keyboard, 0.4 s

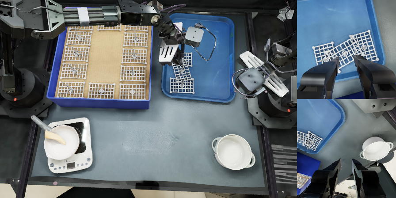R 282 623 232, -30 93 -22, 59 0 -81, 23. L 119 697 390, 45 88 -13, -30 1 -95, 23. Camera 813, 0 95 32, 100 0 0

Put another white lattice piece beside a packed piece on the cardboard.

L> d13 f36 w2
